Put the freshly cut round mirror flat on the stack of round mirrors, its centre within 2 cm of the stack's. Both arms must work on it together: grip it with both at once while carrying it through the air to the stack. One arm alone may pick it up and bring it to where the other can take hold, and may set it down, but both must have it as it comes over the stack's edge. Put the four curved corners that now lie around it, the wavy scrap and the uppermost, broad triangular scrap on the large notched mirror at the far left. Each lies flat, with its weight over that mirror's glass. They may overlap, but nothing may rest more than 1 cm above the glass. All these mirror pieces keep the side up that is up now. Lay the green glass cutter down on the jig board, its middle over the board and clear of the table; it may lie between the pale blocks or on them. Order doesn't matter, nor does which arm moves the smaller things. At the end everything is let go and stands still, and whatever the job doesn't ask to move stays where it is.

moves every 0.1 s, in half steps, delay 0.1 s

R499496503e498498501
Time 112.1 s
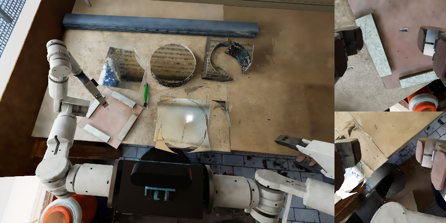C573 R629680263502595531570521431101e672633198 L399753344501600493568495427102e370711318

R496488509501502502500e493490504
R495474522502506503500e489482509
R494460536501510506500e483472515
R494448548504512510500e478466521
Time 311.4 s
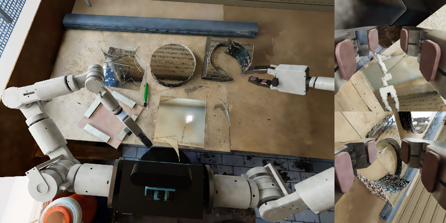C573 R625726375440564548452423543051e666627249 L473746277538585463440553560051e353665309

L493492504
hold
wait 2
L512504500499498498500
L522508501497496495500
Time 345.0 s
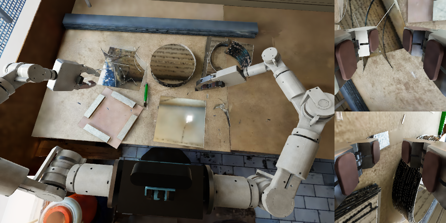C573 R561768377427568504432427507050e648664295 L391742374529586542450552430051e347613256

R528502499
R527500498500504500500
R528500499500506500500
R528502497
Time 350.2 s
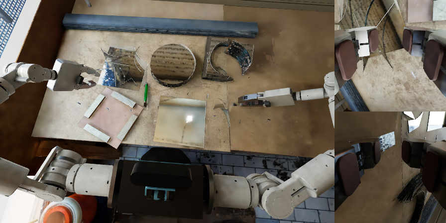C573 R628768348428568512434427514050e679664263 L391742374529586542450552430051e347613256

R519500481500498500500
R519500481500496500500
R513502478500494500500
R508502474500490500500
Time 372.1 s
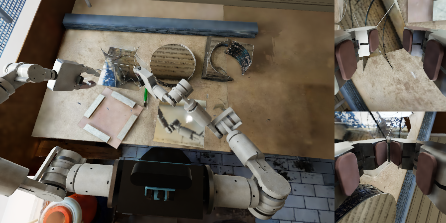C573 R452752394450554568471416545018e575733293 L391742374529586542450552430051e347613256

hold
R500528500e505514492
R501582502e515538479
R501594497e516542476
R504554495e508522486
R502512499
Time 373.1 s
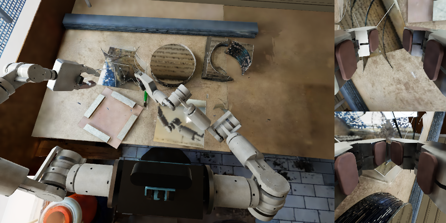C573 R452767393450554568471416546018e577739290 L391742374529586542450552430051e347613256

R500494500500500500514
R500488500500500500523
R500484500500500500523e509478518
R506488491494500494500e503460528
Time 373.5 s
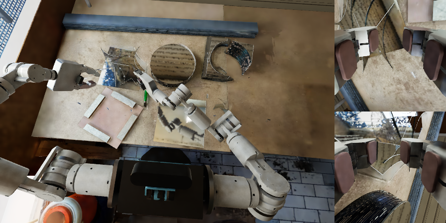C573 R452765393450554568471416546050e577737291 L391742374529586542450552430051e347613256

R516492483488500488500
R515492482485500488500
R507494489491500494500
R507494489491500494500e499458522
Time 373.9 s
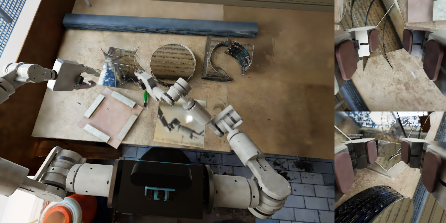C573 R455764390455563563465422553051e575728296 L391742374529586542450552430051e347613256

R514498480485500491500e493440527
R518490484485500488500
R511494491491500494500
R505494490491500494500
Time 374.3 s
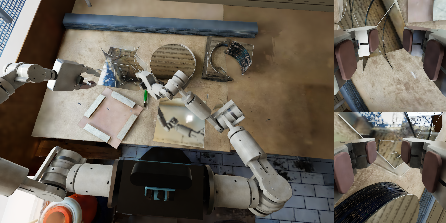C573 R458763386459572556460430560051e573718300 L391742374529586542450552430051e347613256

R515498482487500489500e486442516
R513492478487500489500e486434516
R512494493493500493500
R510496489490500492500
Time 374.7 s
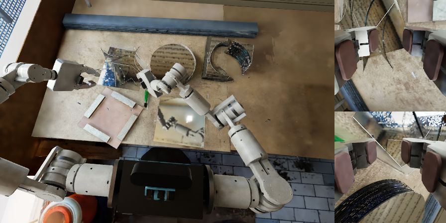C573 R461763383464579550456439566051e570709302 L391742374529586542450552430051e347613256

R514498480484500489500
R511492479485500491500
R507494489491500494500e491454505
R505454492e504446510
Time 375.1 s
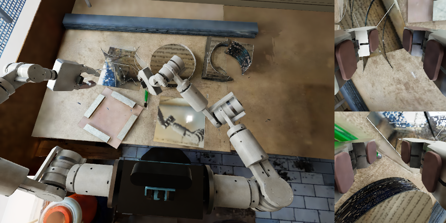C573 R463763379470586541452449572051e565699302 L391742374529586542450552430051e347613256

R510414494
R507398493
R509400492
R504442495
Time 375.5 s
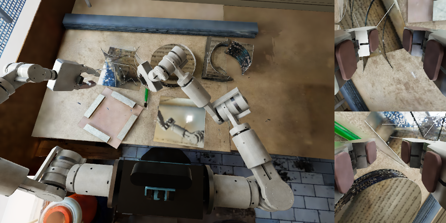C573 R465746377471587541452450572051e564688303 L391742374529586542450552430051e347613256

R500484500e507484503
Re507492503
hold
hold
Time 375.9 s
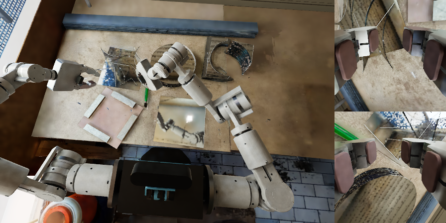C573 R464741375470587540451450572051e564683303 L391742374529586542450552430051e347613256

hold
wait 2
R500502500e501502502
R501504502501504502500e501506502
R503506501499510503500e501508502
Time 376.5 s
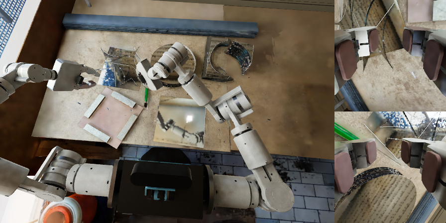C573 R465741375470586541452450572051e564683303 L391742374529586542450552430051e347613256

R506510499499512503500e500510500
R507512500499514503500e501514502
R507516500500518504500e500516500
R509518499499522505500e503520501
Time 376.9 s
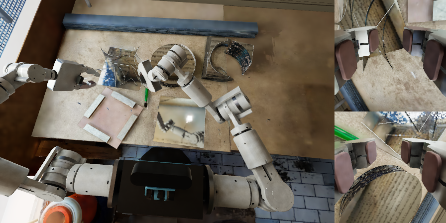C573 R466743376472586544462448577051e565686303 L391742374529586542450552430051e347613256

R511520498500522507500e500522500
R508520498501526509500e503526501
R510520496501528509500e499526498
R509518495500528512500e501528497
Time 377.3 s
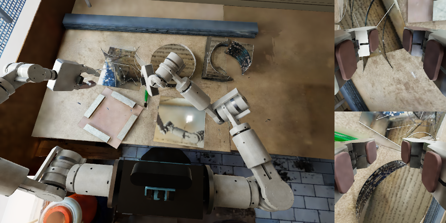C573 R469747376476584549482447583051e565691303 L391742374529586542450552430051e347613256

R507520493501530513500e503532498
R506520491502532515500e503532498
R505518490502532518500e503534498
R504516488503532520500e504534495
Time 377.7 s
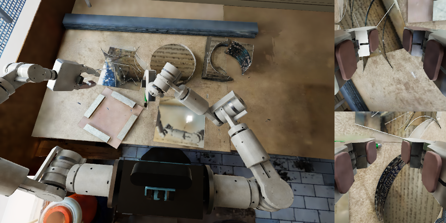C573 R470751375480581555509446583051e566697302 L391742374529586542450552430051e347613256

R503516486503532520500e504534495
R502514485502530522500e503534493
R501512483501530525500e506536494
R499510479501530525500e502534492
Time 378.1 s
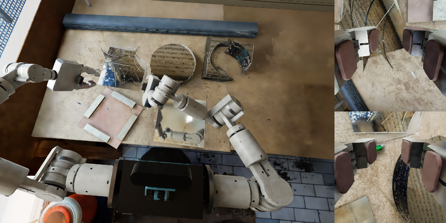C573 R471753372480576561539449576051e566704301 L391742374529586542450552430051e347613256

R498508478502530527500e501532490
R495506477502528527500e501532490
R494506475501528528500e501532490
R495504473502526529500e501530490
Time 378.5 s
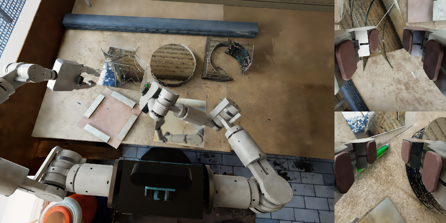C573 R471755368480572567567460563051e567711300 L391742374529586542450552430051e347613256

R496502474501524528500e504530491
R494500475501522528500e501526490
R494500475500520526500e502526492
R495500473498518524500e501524490
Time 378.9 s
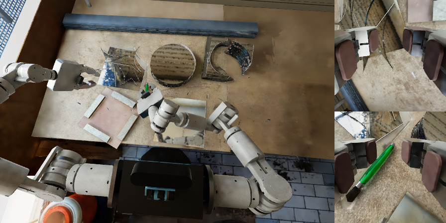C573 R470755363478566571585477548051e567717298 L391742374529586542450552430051e347613256

R494498475498518524500e502522492
R494498478499514522500e502520492
R496498482498512520500e505518492
R497498483499510517500e504516495
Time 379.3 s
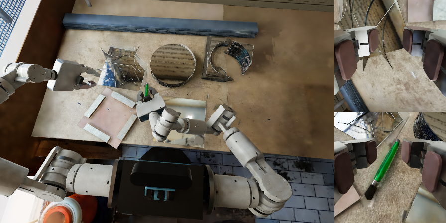C573 R469754358475563574593494537051e567722296 L391742374529586542450552430051e347613256

R498498485498508513500e502512496
R498498489499506510500e502508496
R499500494e503506498
Re502502499
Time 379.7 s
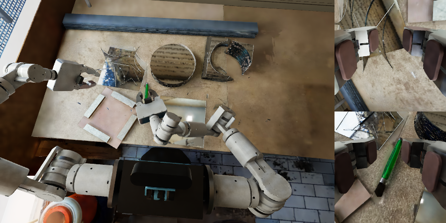C573 R468753355474561575595503531051e567724295 L391742374529586542450552430051e347613256

hold
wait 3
R497530514500502500500e504514495
R492588537500508500500e509536485
R495604538500508500500e510540482
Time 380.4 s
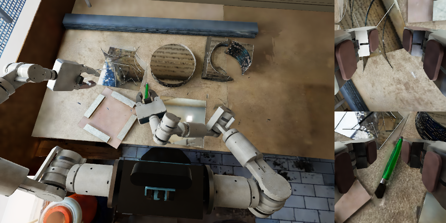C573 R468759358475561575595503530051e568726294 L391742374529586542450552430051e347613256

R499556514e506522491
R503514501
R500500500
hold
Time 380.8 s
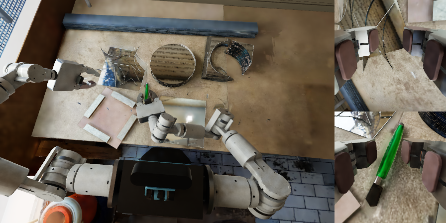C573 R467769361477561576596503528051e569730292 L391742374529586542450552430051e347613256

hold
R499500498500500500478
R500502500500500500478
hold
R500502500
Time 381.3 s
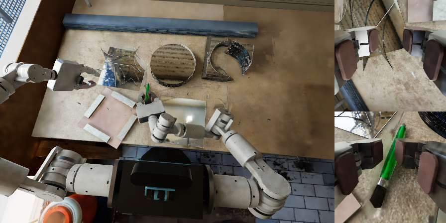C573 R467769361476561576596503528029e569730292 L391742374529586542450552430051e347613256

R500504500
Re501490506
Re501488509
R501502502
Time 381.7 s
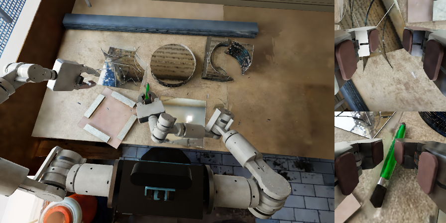C573 R467770361477561576596503527029e570730293 L391742374529586542450552430051e347613256

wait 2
R500504500
R500504500
hold
R500504500e501490506
R500504500e501488506
R501502502
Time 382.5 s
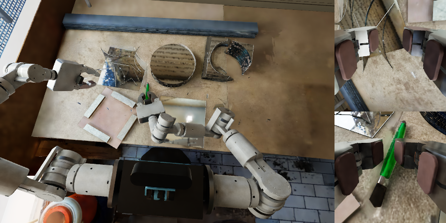C573 R467771361477561576596503527028e570729293 L391742374529586542450552430051e347613256

hold
R499504498
R500504500
R500504500
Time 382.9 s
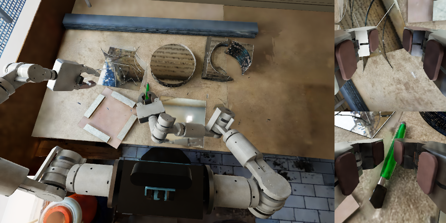C573 R467771361476561576596503527026e570728294 L391742374529586542450552430051e347613256

R499504498
R499506498
R500504500
hold
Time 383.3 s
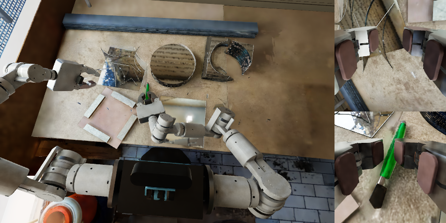C573 R467771361477561576596503527028e570728294 L391742374529586542450552430051e347613256

R500504500
R500504500e501490506
R500500500
R500500500
hold
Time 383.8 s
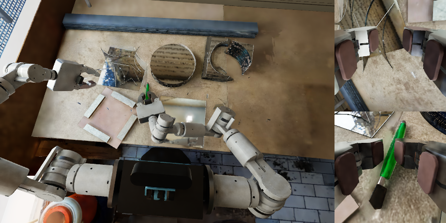C573 R467771361476561576596503527028e571727294 L391742374529586542450552430051e347613256

hold
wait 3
R500502500500500500494
R500502500500500500494
hold
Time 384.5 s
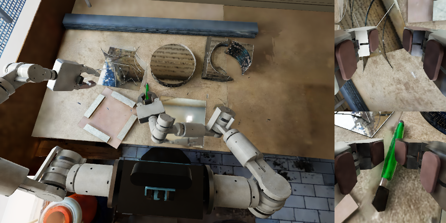C573 R467772361477561576596503527022e571727294 L391742374529586542450552430051e347613256

hold
hold
R500500500
R500494500
R500488500
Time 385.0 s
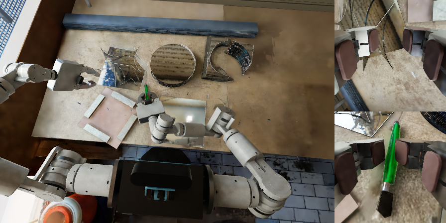C573 R467772361476561576596503527021e571727294 L391742374529586542450552430051e347613256

R500474500
R500460500
R498442501
R498428501e487452517
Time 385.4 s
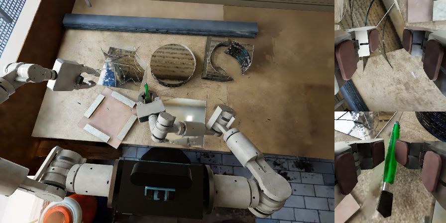C573 R468766361477561576596503527021e570724296 L391742374529586542450552430051e347613256

R498454501e494464513
R498486504
R500500500
hold
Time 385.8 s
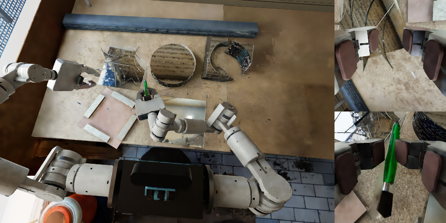C573 R468758362477561576596503527021e568719298 L391742374529586542450552430051e347613256

hold
R479502492499492498500e501496502
R427508472499470494500e502486508
R374510448499448491500e508474514
R353506424500436493500e509466515
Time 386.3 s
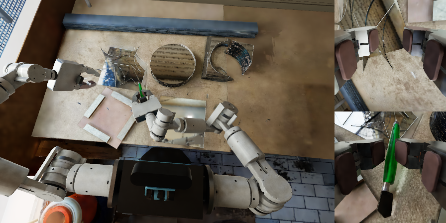C573 R455759356466562570590500543021e569717298 L391742374529586542450552430051e347613256

R359496415501438497500e510466517
R389488425500452500500e507470512
R436486453501470502500e504480507
R479492485501490502500e505492504
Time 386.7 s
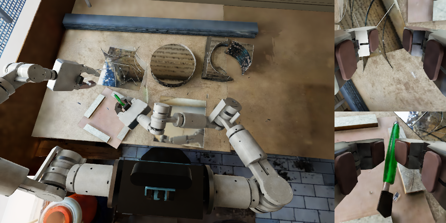C573 R428758339441563551565499576021e570710301 L391742374529586542450552430051e347613256

R497500499
hold
hold
hold
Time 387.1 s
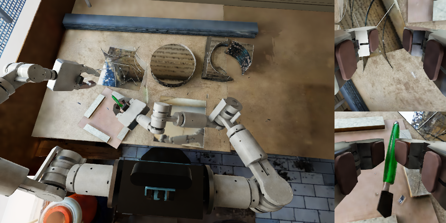C573 R426758338440563550563499578021e570709302 L391742374529586542450552430051e347613256

hold
R480506486497490499500e504494502
R436512460496468500500e504482507
R411500454497460507500e505472509
R434488477498474508500e501476506
R476494498499492503500e498490501
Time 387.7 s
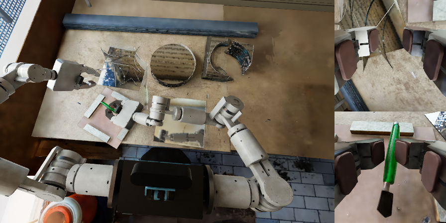C573 R412758329429562534544502590021e571706303 L391742374529586542450552430051e347613256

hold
hold
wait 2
R501526502e503514498
R501576502e507540493
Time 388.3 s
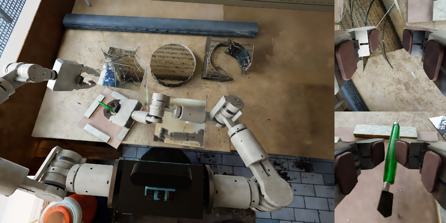C573 R410758330428561532543503590021e571706303 L391742374529586542450552430051e347613256

R501588497e508546490
R502548496e504524495
R501510497
hold
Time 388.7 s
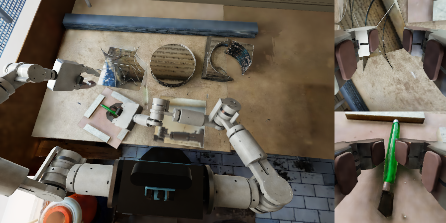C573 R410771330428561532543502590021e572712301 L391742374529586542450552430051e347613256

hold
hold
R500500500500500500512
R500500500500500500512
R500498500500500500509
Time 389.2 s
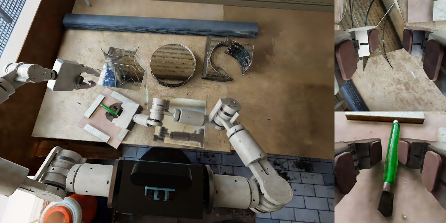C573 R410771330428561532543502590031e572712301 L391742374529586542450552430051e347613256

R500498500500500500509
R500478500
R500458500
R500422500500500500514
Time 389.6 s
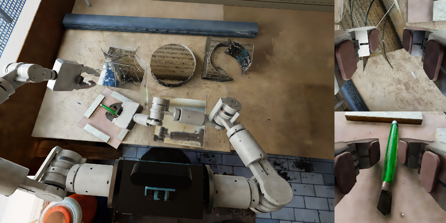C573 R411768330428562533543502590039e571710302 L391742374529586542450552430051e347613256

R500392500500500500513
R498430504
R497480502
R502502499
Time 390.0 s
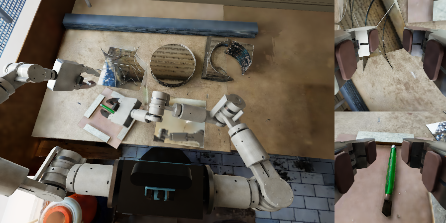C573 R410752330428561533543503590052e570702303 L391742374529586542450552430051e347613256

hold
hold
hold
hold
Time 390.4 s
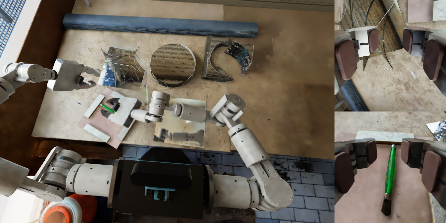C573 R410752330428561533543503590051e570702303 L391742374529586542450552430051e347613256

hold
hold
hold
hold
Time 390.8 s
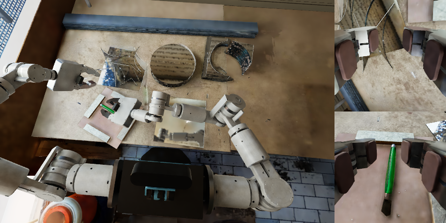C573 R411752330428561533543503590051e570702303 L391742374529586542450552430051e347613256

hold
hold
hold
hold
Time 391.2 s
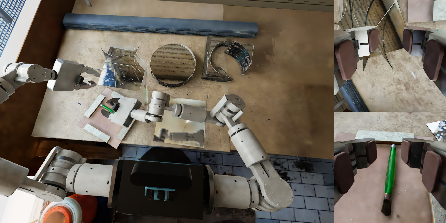C573 R411752330428561533543503590051e570702303 L391742374529586542450552430051e347613256

hold
hold
hold
hold
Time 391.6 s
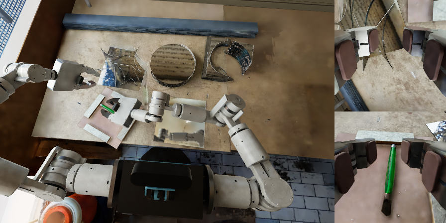C573 R411752330428561533543503590051e570702303 L391742374529586542450552430051e347613256

done
